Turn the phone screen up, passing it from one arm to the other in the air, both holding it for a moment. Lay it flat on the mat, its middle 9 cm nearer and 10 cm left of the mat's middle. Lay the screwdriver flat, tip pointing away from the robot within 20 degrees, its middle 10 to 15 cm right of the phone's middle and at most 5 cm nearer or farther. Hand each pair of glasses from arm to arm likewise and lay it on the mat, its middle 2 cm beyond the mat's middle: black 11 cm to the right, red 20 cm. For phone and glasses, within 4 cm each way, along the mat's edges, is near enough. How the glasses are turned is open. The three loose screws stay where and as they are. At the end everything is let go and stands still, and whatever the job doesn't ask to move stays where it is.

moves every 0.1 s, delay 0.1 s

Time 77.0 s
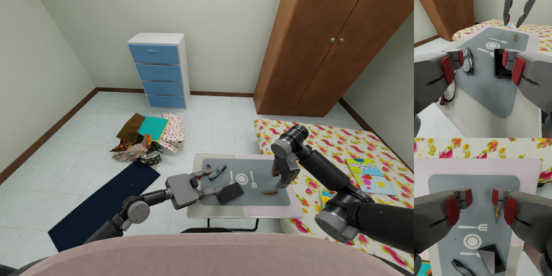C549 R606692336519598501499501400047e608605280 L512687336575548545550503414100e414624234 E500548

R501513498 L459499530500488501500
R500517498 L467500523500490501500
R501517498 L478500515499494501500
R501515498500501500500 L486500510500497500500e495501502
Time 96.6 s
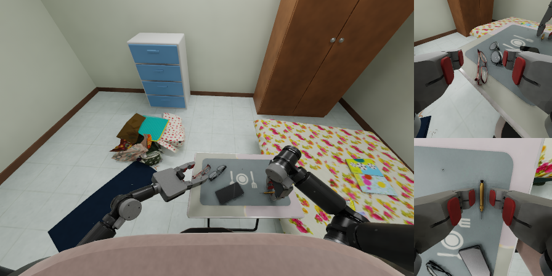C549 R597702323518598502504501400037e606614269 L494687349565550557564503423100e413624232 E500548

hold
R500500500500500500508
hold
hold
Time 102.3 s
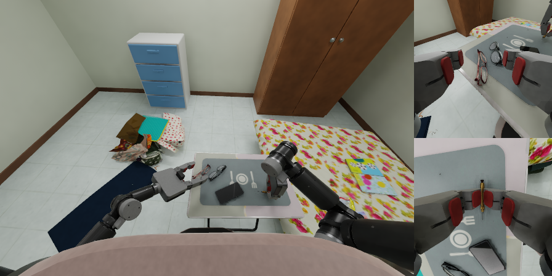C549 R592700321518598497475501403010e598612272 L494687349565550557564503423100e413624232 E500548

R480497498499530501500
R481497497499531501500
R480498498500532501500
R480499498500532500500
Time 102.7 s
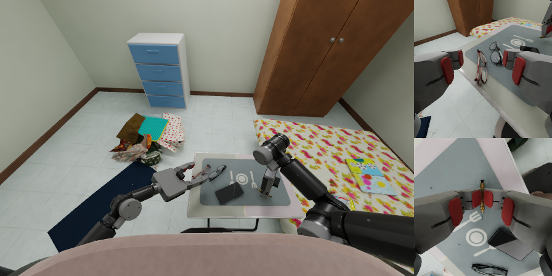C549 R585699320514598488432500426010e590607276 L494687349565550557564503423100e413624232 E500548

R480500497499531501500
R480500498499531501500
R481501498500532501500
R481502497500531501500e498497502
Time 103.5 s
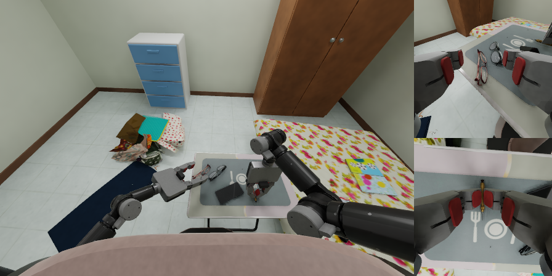C549 R571700318500598481400500501010e584602279 L494687349565550557564503424100e413624232 E500548

R496505499500508500500e507503500
R498503499500503500500e510503501
hold
hold
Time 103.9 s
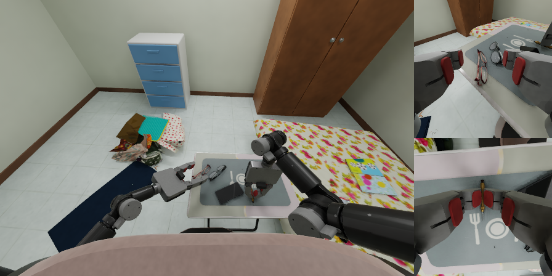C549 R569702318497598482401499512010e585603278 L494687349565550557564503423100e413624232 E500548

hold
hold
R500502500
R500505500
R500503500500500500514
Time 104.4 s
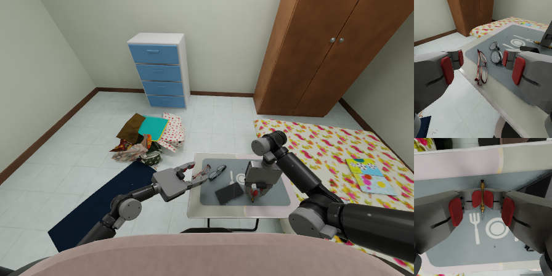C549 R569702318497598482401499512010e586603278 L494687349565550557564503423100e413624232 E500548

R500501500500500500514
R500500500500500500511e509501503
R500499500500500500509e510501503
R502499501
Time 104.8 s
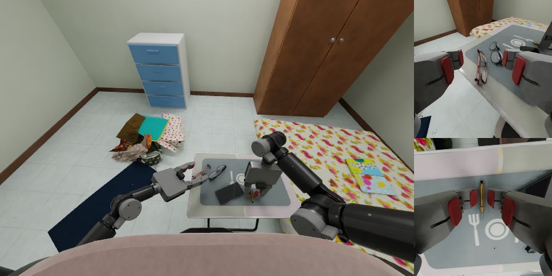C549 R569702318496598482401499512025e587604279 L494687349565550557564503423100e413624232 E500548

R500498500500500500506
R500495499
R500492500
R499486501500498500511
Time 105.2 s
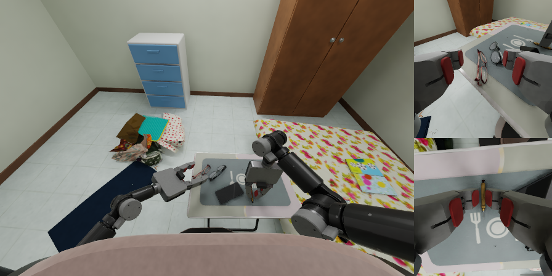C549 R569701318497598482401499512031e588603279 L494687349565550557564503423100e413624232 E500548

R498481502500496501500e508497506
R495479506501490502500e511496509
R497479508502485503508
R494482510503478504500
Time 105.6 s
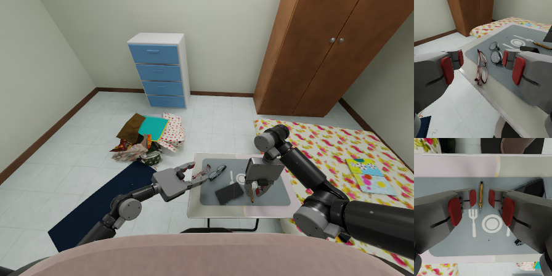C549 R568693319496598482400496502033e590602281 L494687349565550557564503423100e413624232 E500548

R492486511503473505500
R491491512504469506518
R491495513505467506509
R492497512506467506513
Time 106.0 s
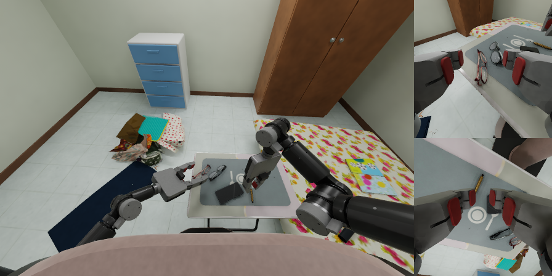C549 R563688325494599486412488454041e592599285 L494687349565550557564503423100e413624232 E500548

R493497511506468506515
R493497510507468506514
R493497510508467506512
R491497510509468506508 L501501501499500501495
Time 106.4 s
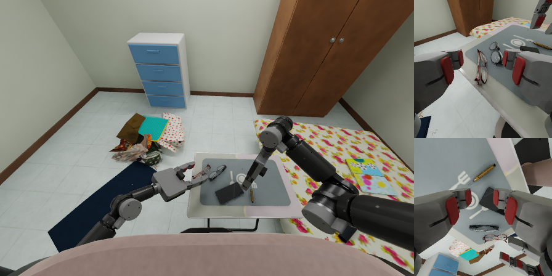C549 R559686332489599495447489416064e598599286 L494687349565550557564503423100e413624232 E500548

R491497509510468506506 L501502501499500501495
R487496510511468505506 L502502503499500501487
R485497512512469504506 L502504503498500502487
R478497515515470502506e507508494 L503505503498500502484
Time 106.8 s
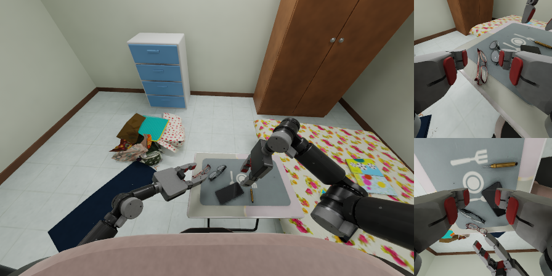C549 R554683339481598505493504400072e603601284 L494688349564552556564503423077e415624233 E500548

R475498517517471501505e505509493 L504507504498500503489
R467499518517473500506 L503508504498500503496
R466501520517475498507 L503507504497500503487
R468502517514479497500 L503511503497500503513
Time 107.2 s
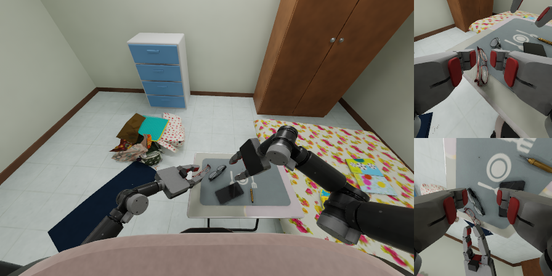C549 R543682349476595522528528408078e604603283 L496691350563556554564503423047e418623236 E500548

R473503513512484497500 L503512504e495500510
R480503507508489497500e487506494 L501514502e490501508
R486505501504493498500e485507493 L500514500
R491504496 L500510499
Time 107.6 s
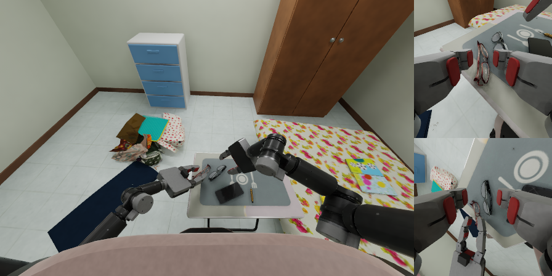C549 R533681357474591533548541423078e601604282 L496696352561558553564502424053e417623239 E500548

R497504493 L499507500
R498504493 L500504500
R498504493e497502498
R498504493e497502498
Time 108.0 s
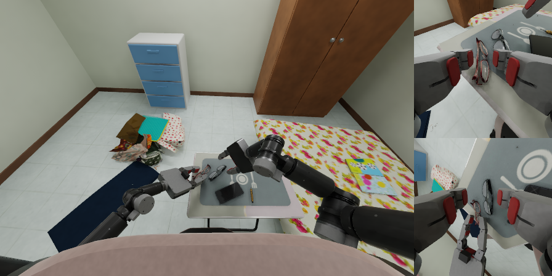C549 R532681357474591533549542424077e599605281 L497699351562558553564502423053e417623240 E500548

R497503493498500500505
R500502496
R500502498
hold
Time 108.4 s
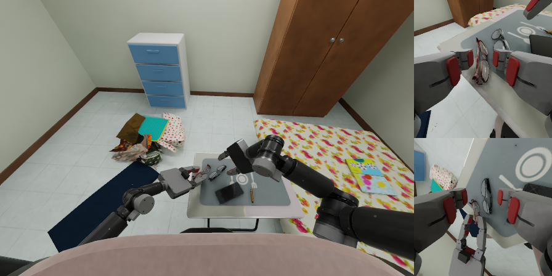C549 R532682356474591532549541423078e599605280 L496699351561558553564503423054e417623240 E500548

hold
hold
hold
hold
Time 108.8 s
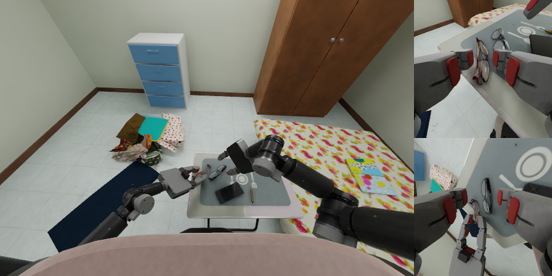C549 R532682356474591532549541423079e598605280 L496699351561558553564503423054e417623240 E500548

hold
hold
hold
hold
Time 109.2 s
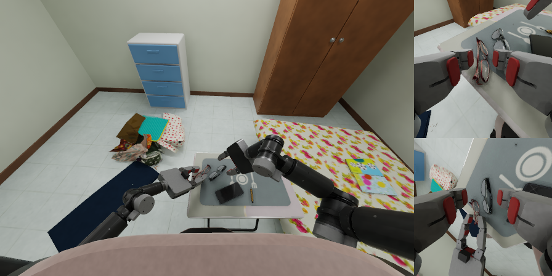C549 R532682356474591532549541423079e598605280 L496699351561558553564503423054e417623240 E500548

hold
hold
hold
hold
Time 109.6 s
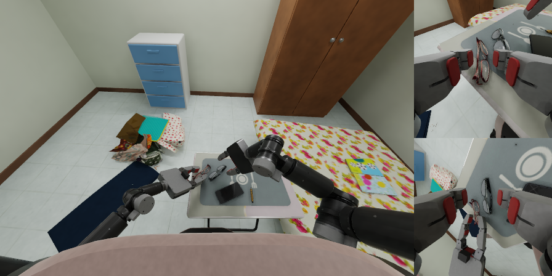C549 R532682356474591532549541423079e598605280 L496699351561558553564503423054e417623240 E500548

hold
hold
hold
hold
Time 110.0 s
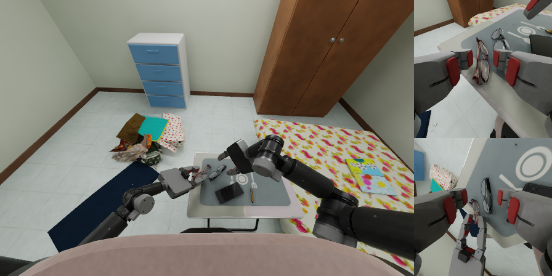C549 R532682356474591532549541423079e598605280 L496699351561558553564503423055e417623240 E500548

hold
hold
hold
hold
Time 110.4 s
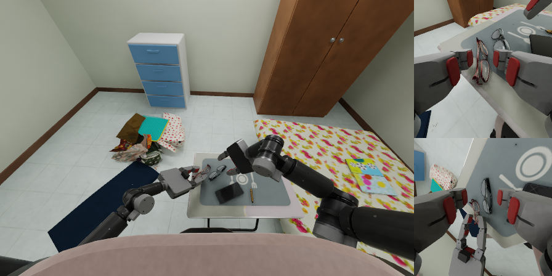C549 R532682356474591532549541423079e598605280 L496699351561558553564503423055e417623240 E500548

hold
hold
hold
hold
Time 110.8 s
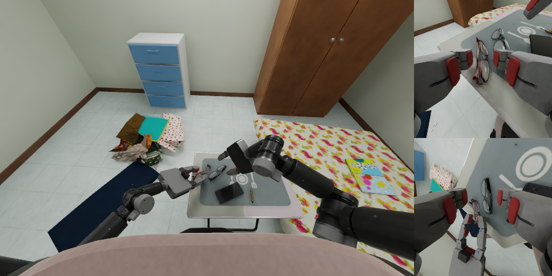C549 R532682356474591532549541423079e598605280 L496699351561558553564503423055e417623240 E500548

hold
hold
hold
hold
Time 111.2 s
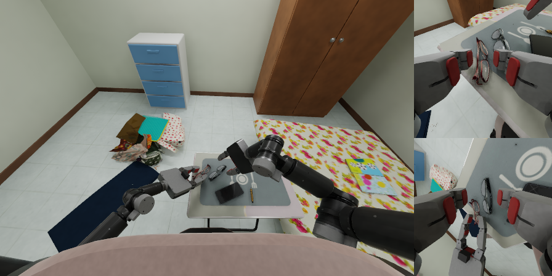C549 R532682356474591532549541423079e598605280 L496699351561558553564503423055e417623240 E500548

hold
hold
hold
hold
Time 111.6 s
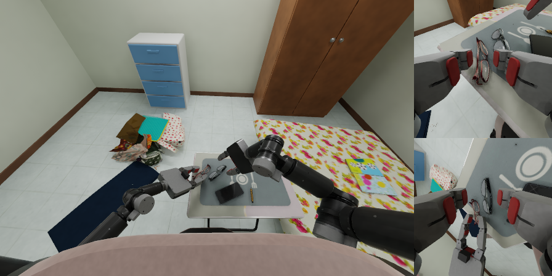C549 R532682356474591532549541423079e598605280 L496699351561558553564503423054e417623240 E500548

hold
hold
hold
hold
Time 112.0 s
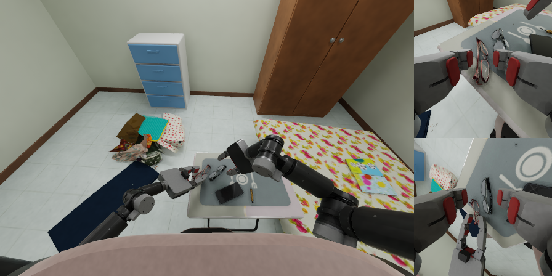C549 R532682356474591532549541423079e598605280 L496699351561558553564503423054e417623240 E500548

hold
hold
hold
hold
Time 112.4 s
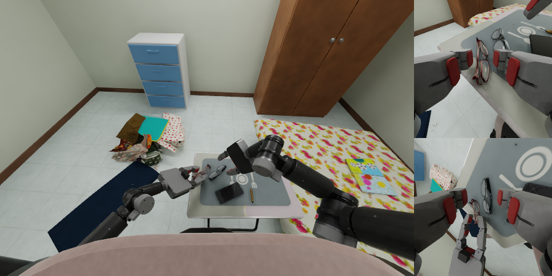C549 R532682356474591532549541423079e598605280 L496699351561558553564503423053e417623240 E500548

hold
hold
hold
hold
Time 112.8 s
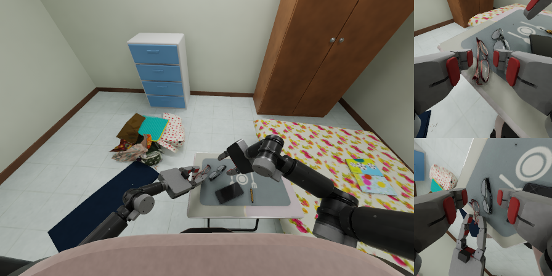C549 R532682356474591532549541423079e598605280 L496699351561558553564503423052e417623240 E500548

hold
hold
hold
hold
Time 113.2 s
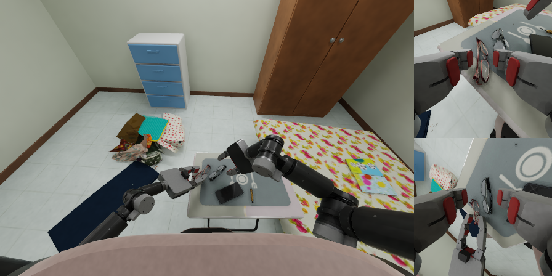C549 R532682356474591532549541423079e598605280 L496699351561558553564503423052e417623240 E500548

hold
hold
hold
hold
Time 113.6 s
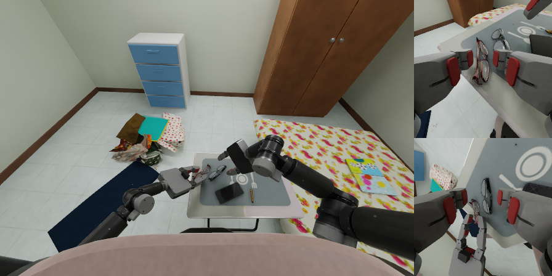C549 R532682356474591532549541423079e598605280 L496699351561558553564503423053e417623240 E500548

hold
hold
hold
hold
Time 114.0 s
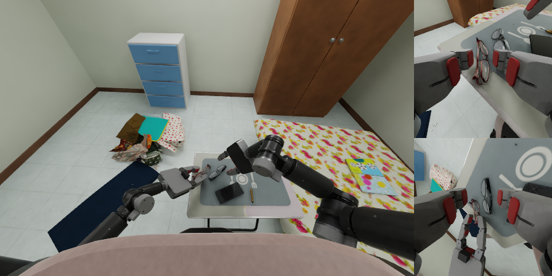C549 R532682356474591532549541423079e598605280 L496699351561558553564503423053e417623240 E500548

hold
hold
hold
hold
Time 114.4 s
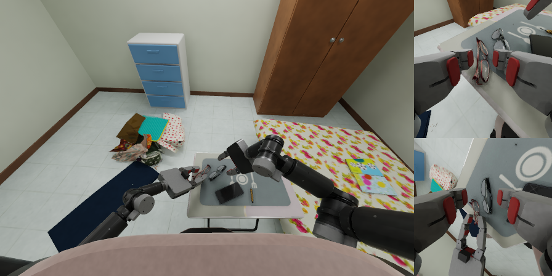C549 R532682356474591532549541423079e598605280 L496699351561558553564503423053e417623240 E500548

hold
hold
hold
hold
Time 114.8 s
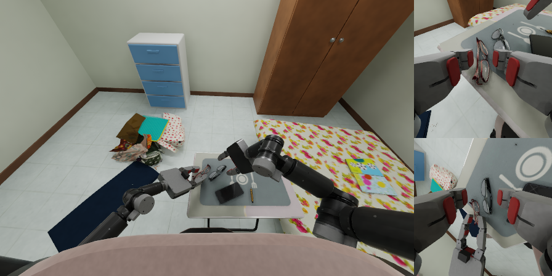C549 R532682356474591532549541423079e598605280 L496699351561558553564503423054e417623240 E500548

hold
hold
hold
hold
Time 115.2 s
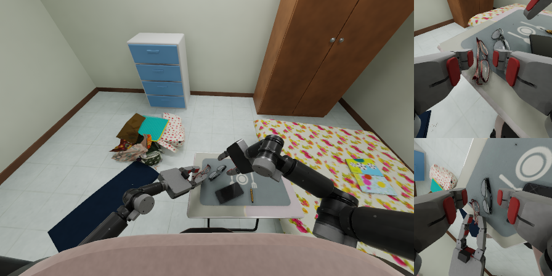C549 R532682356474591532549541423079e598605280 L496699351561558553564503423054e417623240 E500548

hold
hold
hold
hold
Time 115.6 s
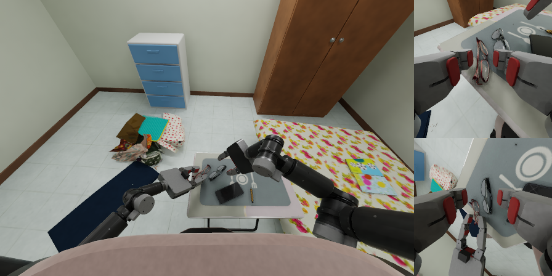C549 R532682356474591532549541423079e598605280 L496699351561558553564503423055e417623240 E500548

hold
hold
hold
hold
